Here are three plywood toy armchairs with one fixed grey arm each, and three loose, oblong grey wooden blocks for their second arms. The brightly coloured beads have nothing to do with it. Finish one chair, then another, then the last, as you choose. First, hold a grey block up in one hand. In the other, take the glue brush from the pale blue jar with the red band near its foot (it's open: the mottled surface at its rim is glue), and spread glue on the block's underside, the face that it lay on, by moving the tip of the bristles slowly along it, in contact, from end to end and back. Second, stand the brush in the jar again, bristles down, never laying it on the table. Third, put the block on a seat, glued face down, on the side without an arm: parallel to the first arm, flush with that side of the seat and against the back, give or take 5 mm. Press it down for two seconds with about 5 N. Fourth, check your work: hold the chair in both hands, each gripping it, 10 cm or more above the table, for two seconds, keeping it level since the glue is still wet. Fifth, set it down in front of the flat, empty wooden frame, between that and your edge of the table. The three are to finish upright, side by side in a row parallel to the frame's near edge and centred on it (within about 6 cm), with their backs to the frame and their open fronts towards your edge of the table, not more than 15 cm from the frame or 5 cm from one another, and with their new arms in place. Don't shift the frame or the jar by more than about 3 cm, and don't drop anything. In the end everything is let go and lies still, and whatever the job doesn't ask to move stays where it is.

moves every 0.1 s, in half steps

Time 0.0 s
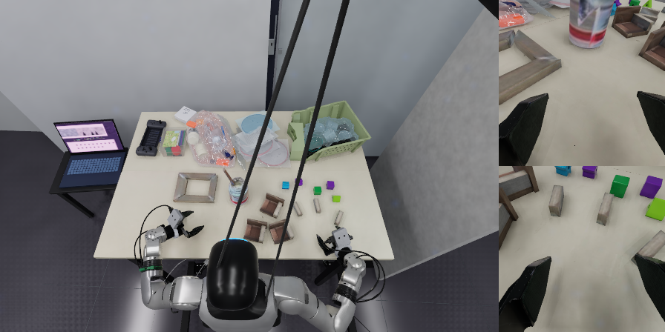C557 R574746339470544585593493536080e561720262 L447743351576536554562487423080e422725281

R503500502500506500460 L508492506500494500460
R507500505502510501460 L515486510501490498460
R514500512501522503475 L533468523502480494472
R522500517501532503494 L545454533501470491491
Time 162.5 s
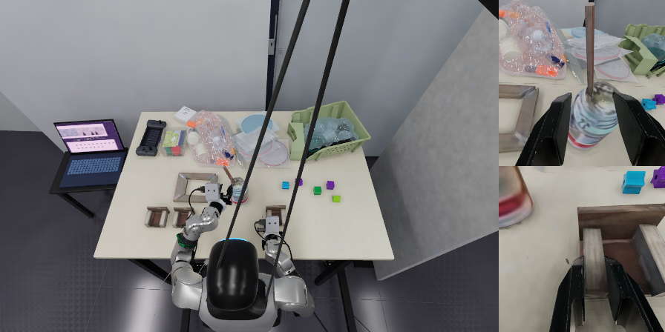C557 R520752355499541591600500500017e542736276 L477713374525530592595474482037e440725309

R482522483490494500490
R481522482490494500490
R482522483491494499490
R482522483490494500490
R482522483490494500490
R481522482490494500490
R484522482491494499490
R484522482490494500490
R481522482490494500490
R481522482488494499490
R484522482488494499490
R484522482488494499490
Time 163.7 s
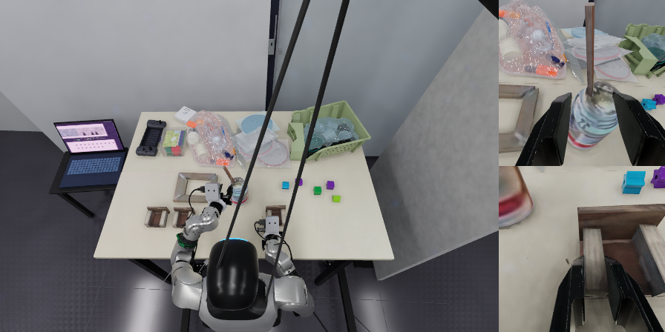C557 R520752355499541591600500500017e542736276 L477713374525530592595474482037e440725309

R484522482490494500490
R482522483490494500490
R482522483491494499490
R484522482491494499490
R484522482491494499490
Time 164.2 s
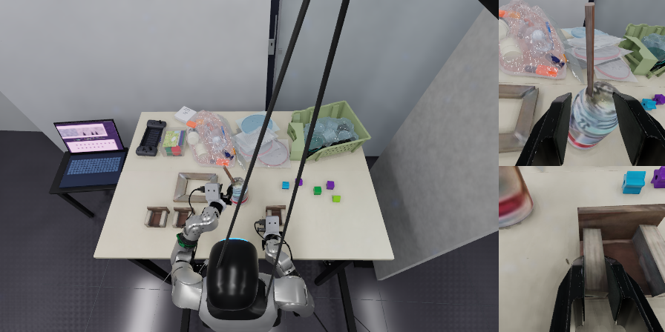C557 R520752355499541591600500501017e542736276 L477713374525530592595474482037e440725309

R484522482490494500490
R484522482490494500490
R484522482490494500490
R484522482491494499490
R482522483491494499490
R482516483493494500490
R481512485493494500490
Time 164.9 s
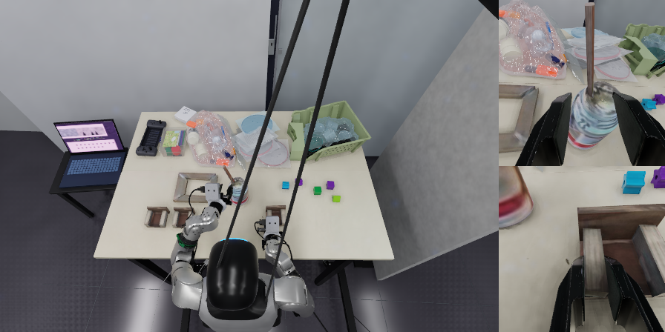C557 R520752355499541591600501501017e542736275 L477713374525530592595474482037e440725309

R479502488496494502490
R478492490501494503490
R474488492502494504490
R473486494502494504490
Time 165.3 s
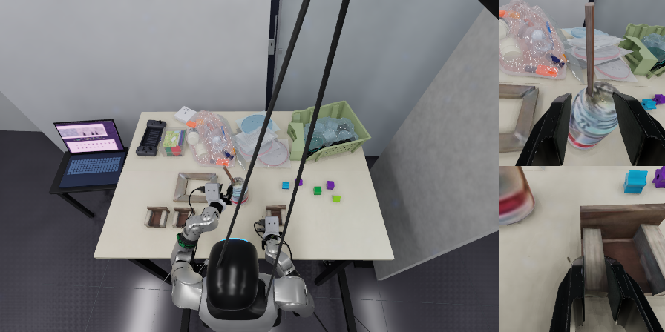C557 R519752355499542591600499502017e542736276 L477713374525530592595474482037e440725309

R472490495502494504490
R473492496504494505490
R476498496501494506490
R479502495499494504490
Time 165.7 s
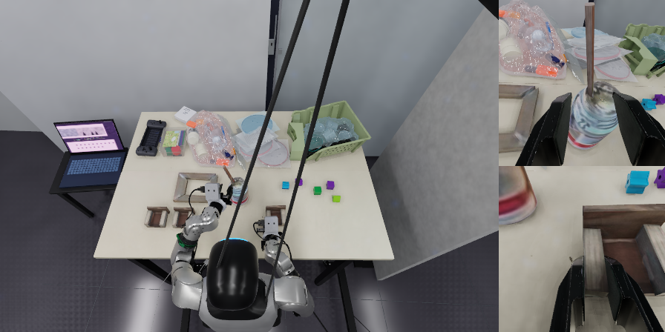C557 R519752355498541591600500502017e542736276 L477713374525530592595474482037e440725309

R480508491498494503490
R481512489496494502490
R479512488496494502490
R479512488494494501490
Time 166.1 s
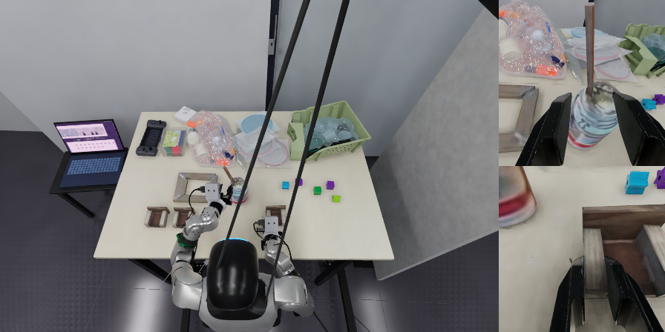C557 R519752355498541591600500502017e542736276 L477713374525530592595474482037e440725309

R480512486494494501490
R480512486494494501490
R479512488494494501490
R480512486494494501490
R480512486494494501490
R480512486494494501490
R480512486494494501490
R482512488494494501490
R482512488493494503490
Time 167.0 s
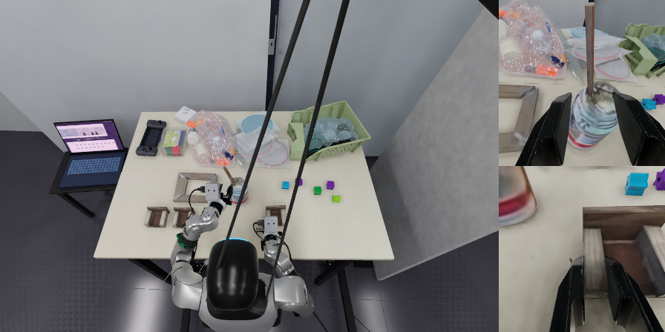C557 R519752355499540592600499502017e542736276 L477713374525530592595474482037e440725309

R487510491494496501490
R487510491494496501490
R487510491494496501490
R487510491494496501490
R487510491494496501490
R487508491496496502490
R488508492496496502490
R488510492494496501490
R487510491496496502490
R487510491496496502490
R488508492496496502490
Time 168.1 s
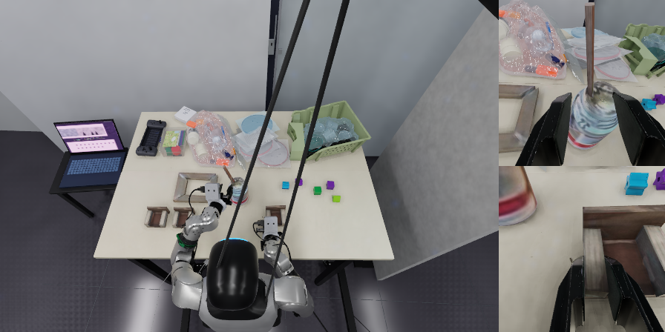C557 R519752355499540592600499501017e542736275 L477713374525530592595474482037e440725309

R488510492494496501490
R487510491494496501490
R487510491494496501490
R488510492494496501490
R488510492494494501490
R488510492494494501490
R487508491495496504490
R486508493495496504490
R487508491495496504490
R488510492496496502490
R488510492496496502490
R488508492496496502490
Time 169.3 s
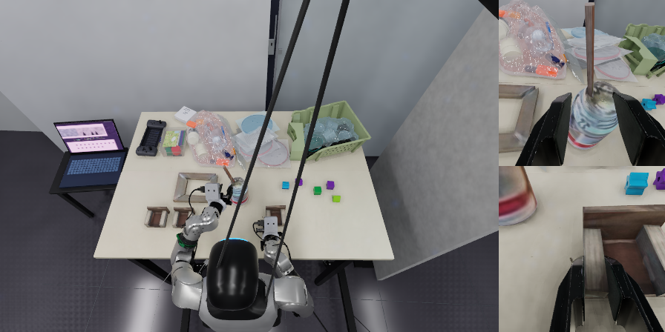C557 R519752355499540592600499501017e542736275 L477713374525530592595474482037e440725309

R488508492494496501490
R487510491494494501490
R488514489492494502490
R489518488492496502490
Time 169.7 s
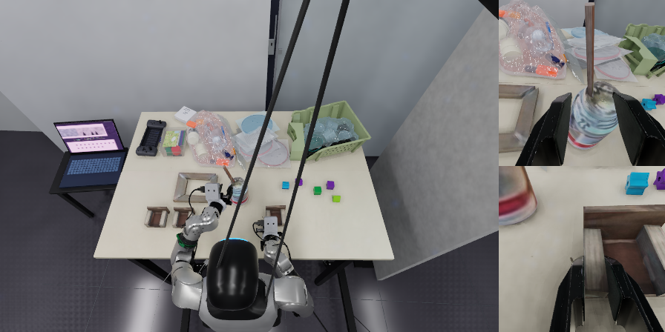C557 R518752355499540591600499502017e542736276 L477713374525530592595474482037e440725309

R487520487491496503490
R487522487489496502490
R487520487490496500490
R489520488490496500490
R489520488490496500490
R489520488490496500490
R490520486490496500490
R490520486490494500490
R489520488490494500490
R486518488492494502490
R487520487492496502490
R487520487492496502490
R486518488492496502490
R487518487490494500490
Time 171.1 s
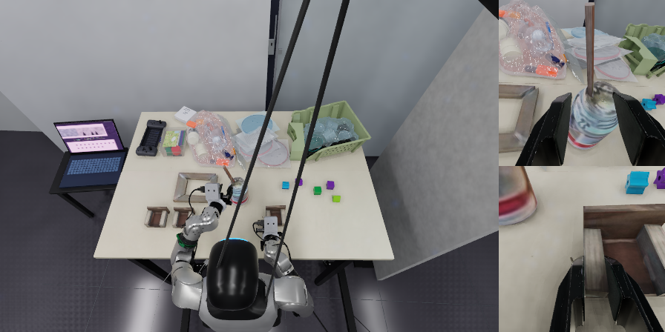C557 R518752355499541591600499501017e542736276 L477713374525530592595474482037e440725309

R489520488490494500490
R489520488490494500490
R486520488492496502490
R487520487492496502490
R487518487492496502490
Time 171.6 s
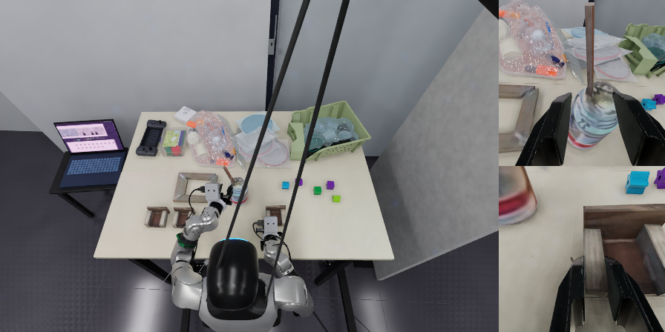C557 R518752355499541591600499501017e542736276 L477713374525530592595474482037e440725309

R489518488492494502490
R489520488490494500490
R486518488492494502490
R486518488492494502490
R487520487492496502490
R487520487492496502490
R486518488492494502490
R489518488490494500490
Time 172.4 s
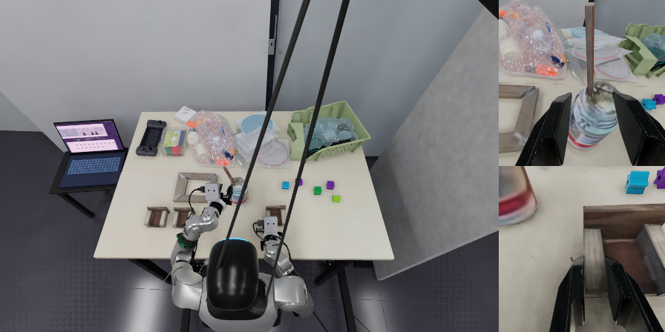C557 R518752355499541591600500501017e542736276 L477713374525530592595474482037e440725309

R487518487490494500490
R487520487490494500490
R486520488492496502490
R486518488492496502490
R487518487492496502490
R489518488492494502490
R489520488490494500490
R487520487492496502490
R487512491496496502490
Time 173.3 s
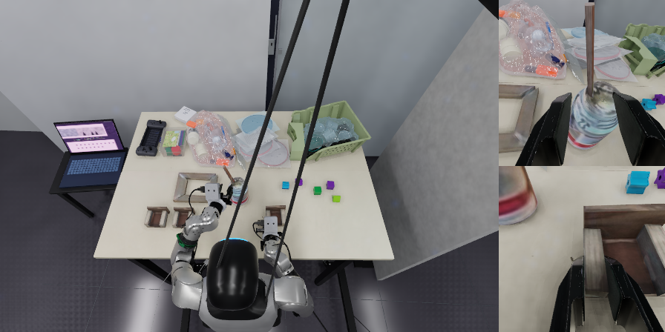C557 R518752355499541591600500502017e542736276 L477713374525530592595474482037e440725309

R486506495501496503490
R487502498501496503490
R487500501502496504490
R488502499501496503517 L507502493501504503500
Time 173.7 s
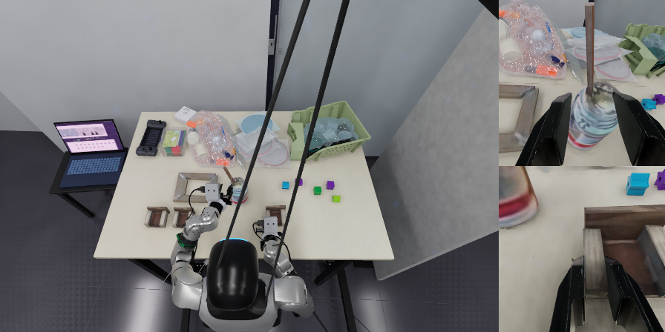C557 R518752355498540592600500502018e542736275 L478713373526530592595474482037e440725309

R489502498499496502517 L515502486502510504500
R491488492499496502513 L531506468503522509500
R494468491 L544508453507532512500
R498450489502494501500 L557510442507538515500
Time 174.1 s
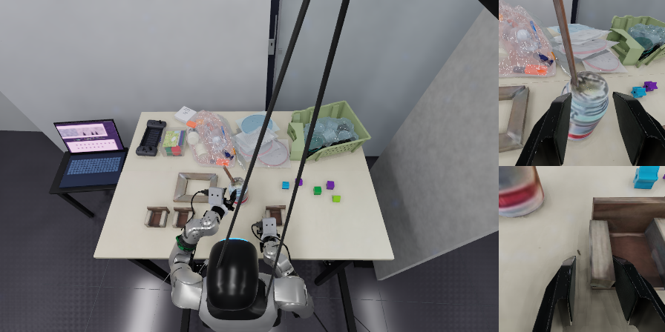C557 R517752353495543590600499505032e542736275 L483715368536529589593480469037e438725308

R499438487503490499500 L559510439509542516500
R502444494499480494500 L560510437509542518500
R503452499497474493500 L558512436509542518500
R505466506493468493500 L557512437508540517500
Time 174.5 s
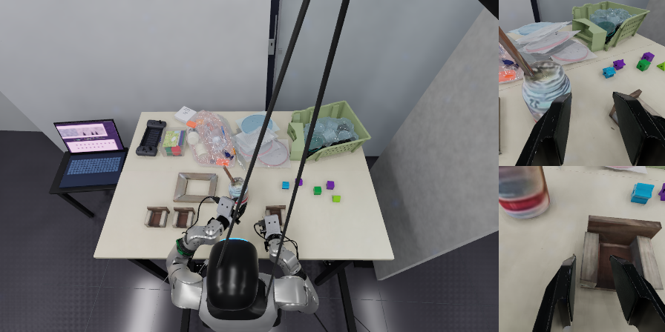C557 R519746352488547588598494516032e547734279 L493716357555529578583491445037e437725307

R502472508491466492500 L551512443508538517500
R504478512490464490500 L539508457507528512500
R504482512490464490500 L528506470506520509500
R508486513488464489500 L515502486504510505500
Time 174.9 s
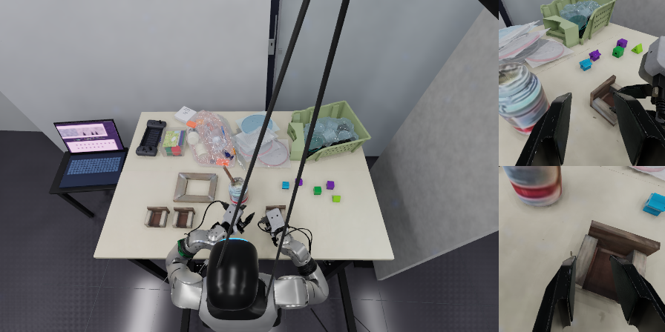C557 R520744353474556579591488539032e555728286 L500718349565531569573499432037e437724307

R507484515488464489500 L506500495
R508484517488464489500
R506486516488462489500
R506486516488462489500
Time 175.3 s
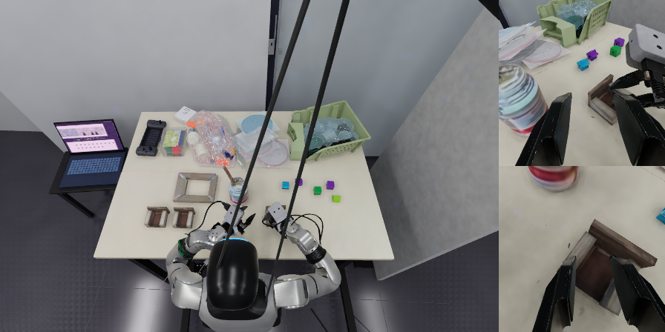C557 R522743355463566566580487558032e562719292 L501718349566531569572500431037e437724307

R506484519491462489500
R508484520491462489500
R508486520491462489500
R508486520490462486500
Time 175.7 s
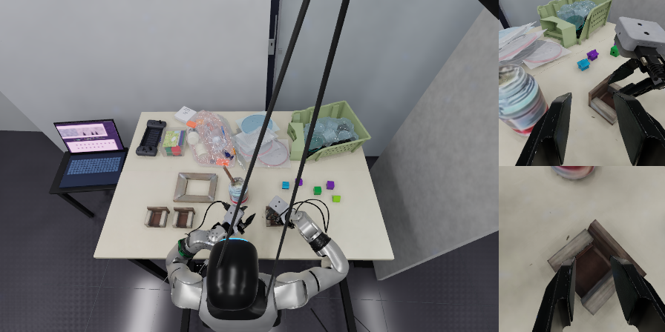C557 R524742357454575547561488578032e565707299 L500718349566531569572500431037e437724307

R510486521490462486500
R513486521490462486500
R515486520491462484500
R517486521491462484500
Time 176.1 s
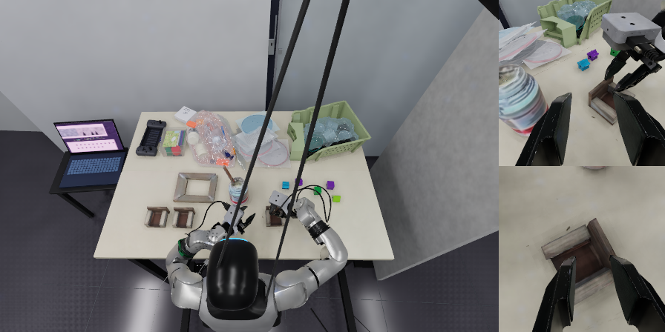C557 R525741359452582531543491590032e564701305 L500718349566531569572500431037e437724307

R517486521491460484500
R514486519492462487500
R514484519493464485500
R510484517497472491500
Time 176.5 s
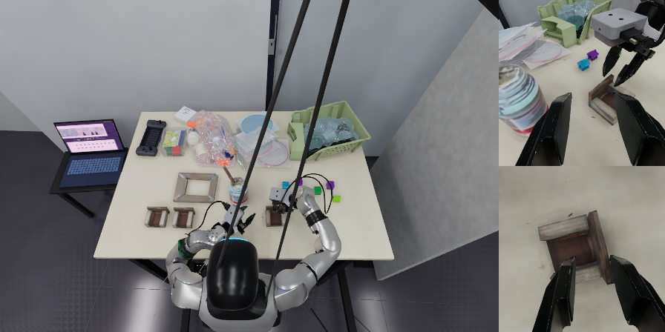C557 R528741361455588513521497598032e559698311 L500718349566531569572500431037e437724307

R510482517497472491500
R509480518497470491500
R505480518500478493500
R507484515502484494500
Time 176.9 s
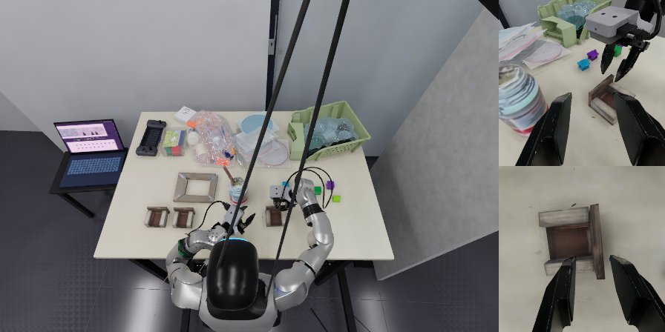C557 R530741363459591500506502600032e553696316 L500718349566531569572500431037e437724308

R504482512502486497500
R497480515506488499500
R497480512507492500500e493482507 Le493494503
R493480510506496502500e498482503 Le493494503
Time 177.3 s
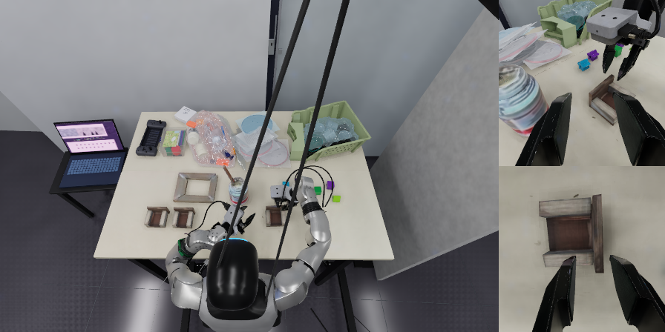C557 R531741363463593497501504600032e552696318 L500718349566531569572500431037e436724308

R490480510507496505500
R490482510507498505500
R491480513508498503500
R491480513508498503500
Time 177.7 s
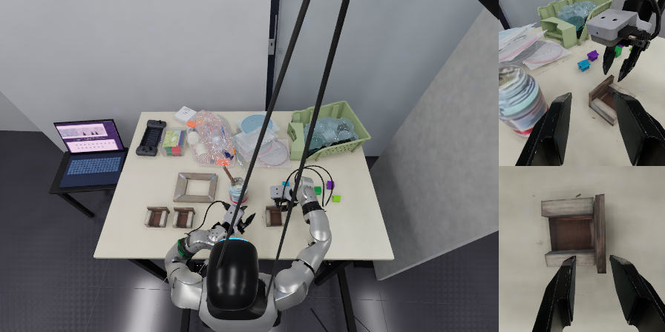C557 R531741362463593496501505600032e552695318 L501717349566531569572500431037e436724308

R491478513509498504500
R490478515509496504500
R491478513508496506500
R491480513507498505500
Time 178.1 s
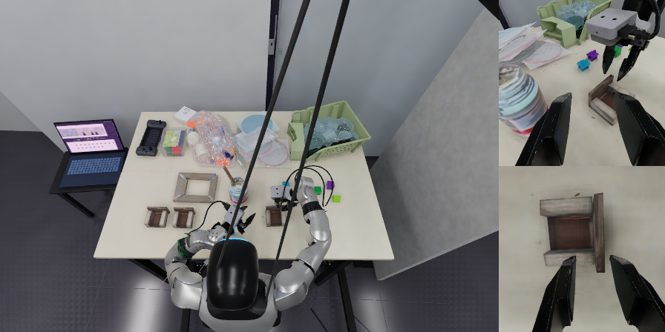C557 R531741363463593497501504600032e552695318 L501718349566531569572500431037e436724308

R488478514507498505500
R488478514507496505500
R489478512509496504500
R489480512509496504500
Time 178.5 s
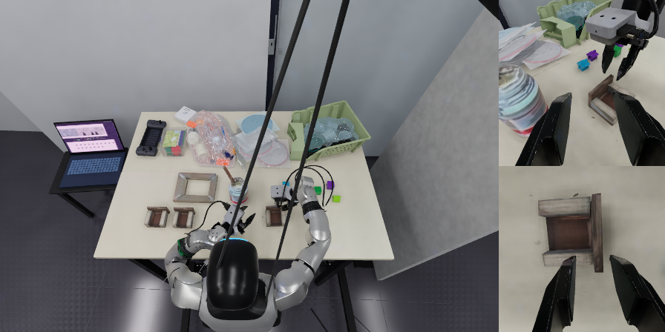C557 R531741363463593497501504600032e552695318 L501718349566531569572500431037e436724308

R489480512508496503500
R490482510507498505500
R490482510507498505500
R490480510507498505500
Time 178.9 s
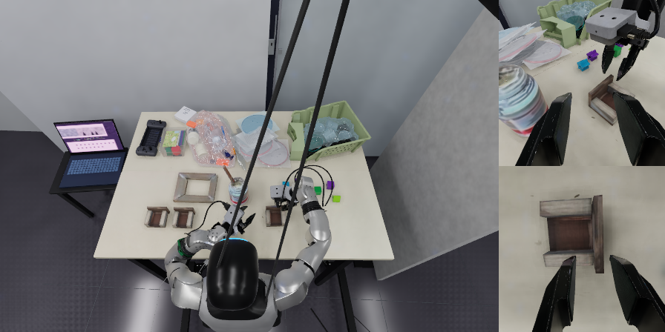C557 R531741363463593497501504600032e552695318 L501718349566531569572500431037e436724308

R492480512507498505500
R492480512507498505500
R489480512507498505500
R489480512508498503500
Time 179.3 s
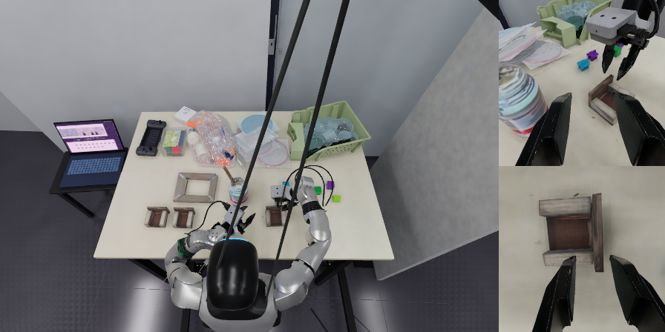C557 R531741363463593497501504600032e552695318 L501718349566531569572500431037e436724308

R489480512509498504500
R485484514511496505500
R483488518510494507500
R478498519512494508500
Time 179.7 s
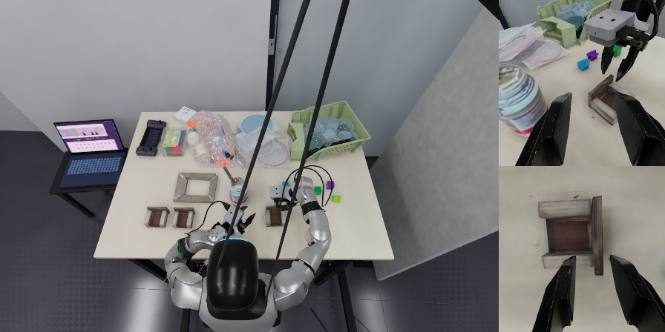C557 R530742363462593497500503600032e551695318 L501718349566531569572500431037e436724308

R474508521512494508500
R476516517513494506500
R478518519511494505500
R484510516509496504500
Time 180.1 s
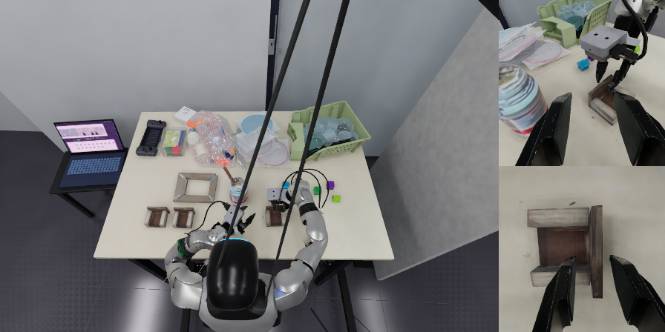C557 R527747364460592498498501600032e550698319 L501718349566531569572500431037e436724308

R487504515508498503500
R494494513508498503495
R492488512508498503495
R492486512508498503494
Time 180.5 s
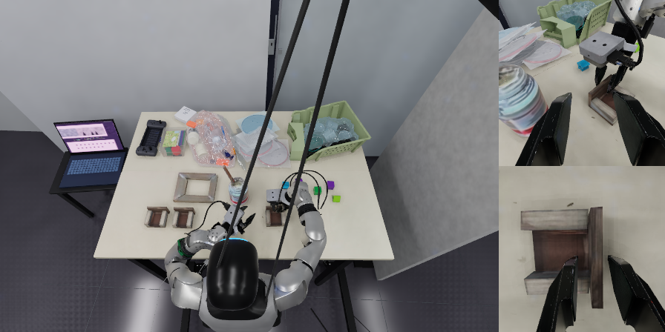C557 R527749364460591499498501600028e549699319 L501718349566531569572500431037e436724308

R494484513506498502494
R494484513506498502494e498484503
R494482513506498502494
R489480512507496505494
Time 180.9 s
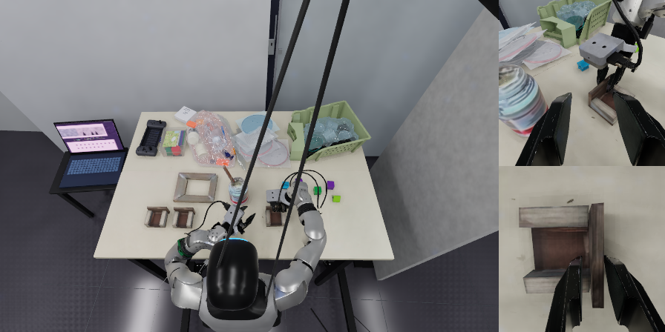C557 R527750364461592498498501600020e549699319 L501718349566531569572500431037e436724308

R491480513508498506494
R493478514509498504494
R491478513509498504494
R491480513507498505495
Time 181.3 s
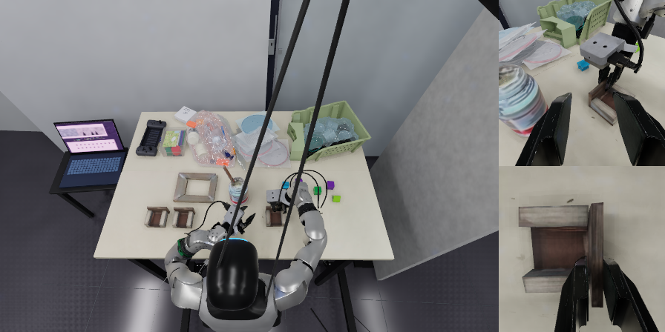C557 R527750364461592499498500600011e549698319 L501718349566531569572500431037e436724308

R491480513507498505495
R489482512507498505495
R489480512507498505495
R489480512507498505495
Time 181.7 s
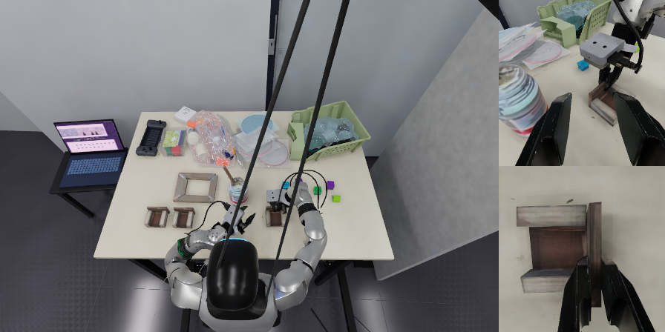C557 R527750364461592499498500600009e549698319 L501718349566531569572500431037e436724308

R491480513507498505495
R491472513507498505507
R490462515507500505500
R484442516507506505500
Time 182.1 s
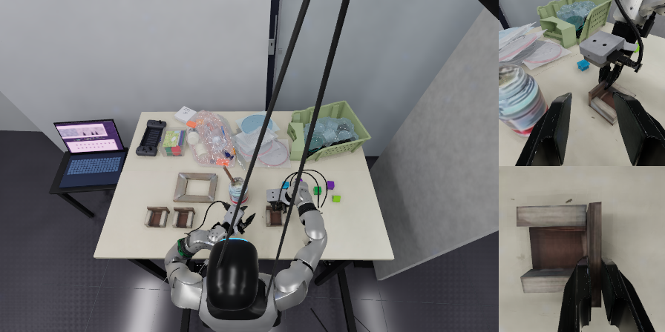C557 R527749365462592500500500600009e549697319 L501718349566531569572500431037e436724308

R479426517508512506500
R469422517508522506500
R460424519507530507500
R455426520507538507500
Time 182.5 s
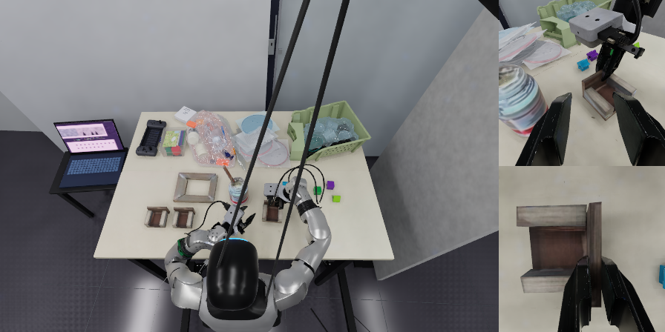C557 R525740365462592504511501599009e551693318 L501718349566531569572500431037e436724308

R455426523507542507500
R456426521505544506500
R456428521505544506500
R456430518505542506500
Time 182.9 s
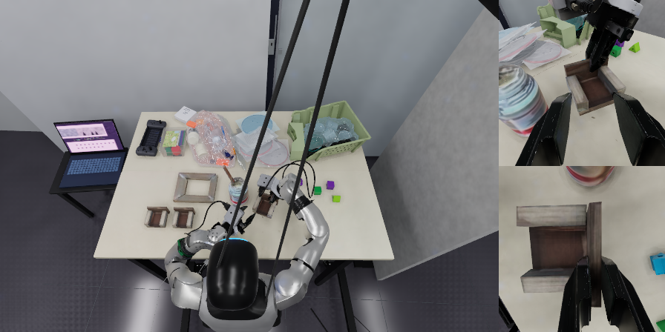C557 R518731368465592515541500591009e548688320 L501718349566531569572500431037e436724308

R462436517505538506500
R468444515507528505500
R474450514508522506500
R477452513508518506500
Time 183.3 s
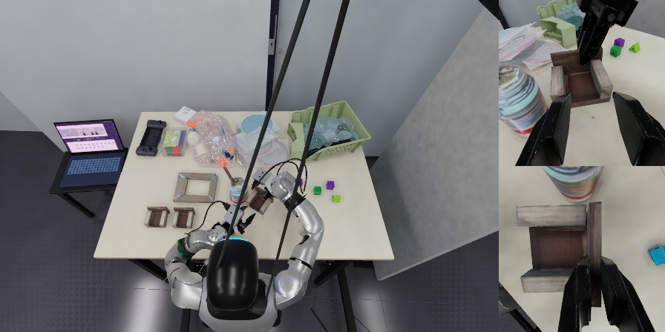C557 R515725368468592521557501582009e544685322 L501718349566531569572500431037e436724308

R477456513508516506500
R477458513508512506500
R479460513508512506500
R482464512508506506500
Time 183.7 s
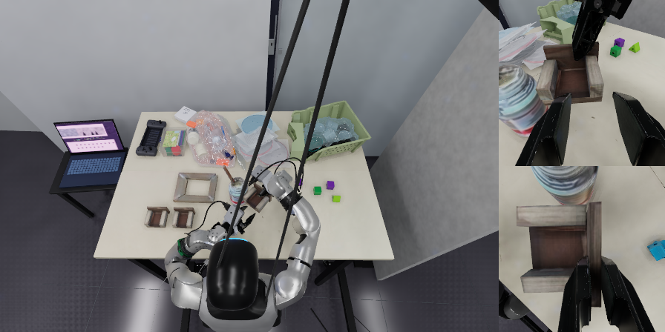C557 R513723369470592524564501577009e542684323 L501718349566531569572500431037e436724308

R482464512508506506500
R480462511509506504500
R480462511509506504500
R483468510509502504500e491476499
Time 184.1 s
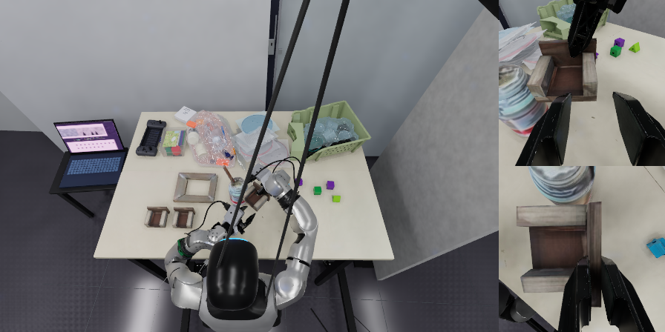C557 R512721369472592526568501573009e540683324 L501718349566531569572500431037e436724308

R486472510508498506500e497478498 Le493494503
R487476508507496505500 Le493492503
R490478508508498503500
R490474510509498504500
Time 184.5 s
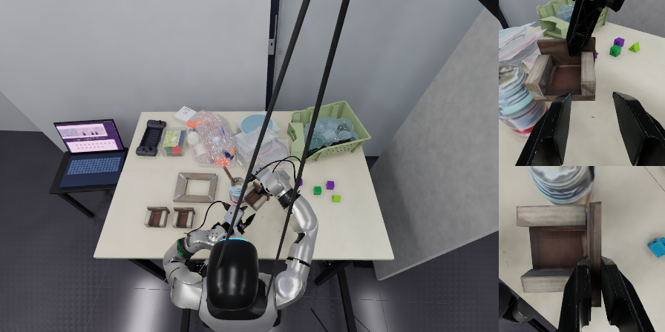C557 R512720369472592526569501572009e540682323 L501718349566531568572500431037e435723308

R487474508509496504500
R489474509509496504500
R489474509509496504500
R489474509509496504500
R489474509509496504500
R489474509509496504500
R489474509509496504500
R489474509509496504500
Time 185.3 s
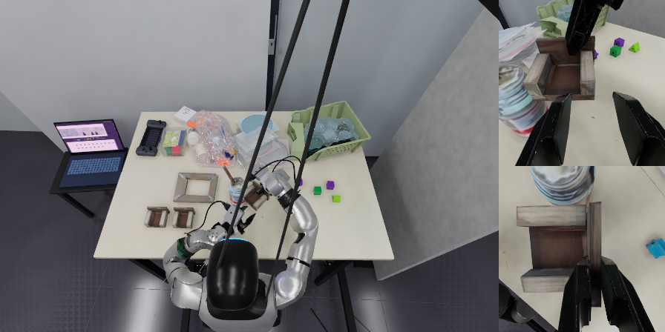C557 R511720369471592527569500573009e540681323 L501718349566531569572500431037e435723308

R492480509507498505500
R493482507505498503500
R493482507505498503500
R493484507506498502500
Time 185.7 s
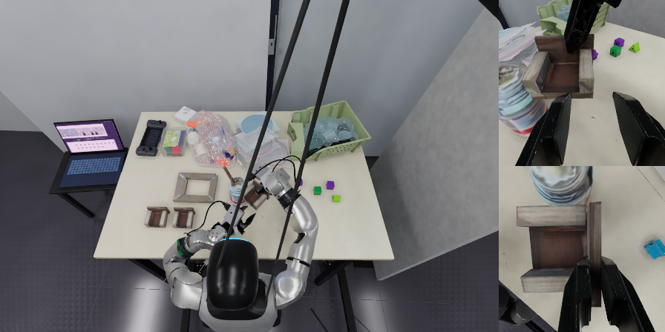C557 R511719370471592527569500572009e540681323 L501718349566531569572500431037e435723308

R491484506506498502500
R491484506506498502500
R491484503505498503500
R489484505505498503500
R489484505505496503500
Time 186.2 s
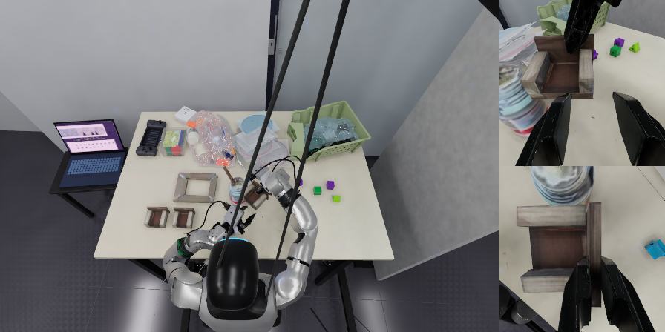C557 R511719370471592527569500572009e540681323 L501718349566531569572500431037e435723308

R492486504505498503500
R492486504505498503500
R494486505
R494486505
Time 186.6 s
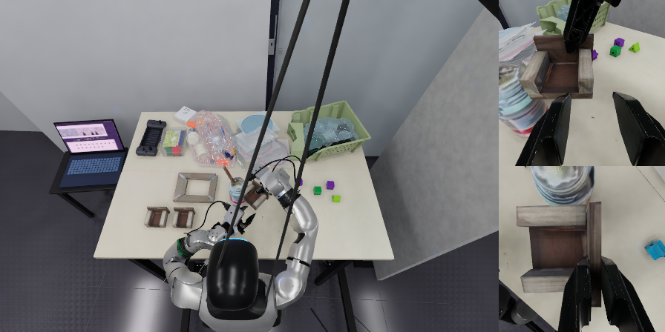C557 R511719370471592527569500573009e540681323 L501718349566531569572500431037e435723308

R494486505
R494486505
R494486505
R494486505
R494486505
R494486505
R494486505 L503502509
R494488505 L508502517
R494488505 L514504529502498501500
R495488504 L519506532
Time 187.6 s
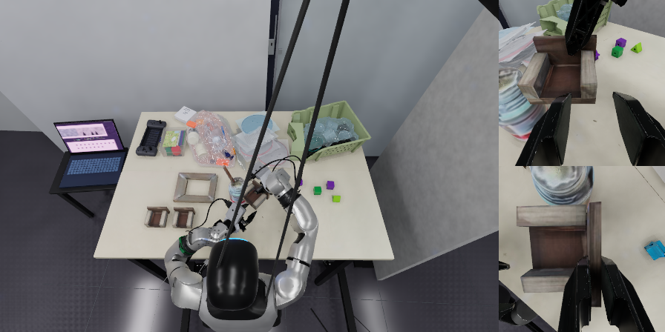C557 R511719370470591528569500572009e540681323 L502718352566531569572500431037e436722309

R493488503 L519506530
R493488503 L515506525
R493488503 L513504521
R495488504 L512504518
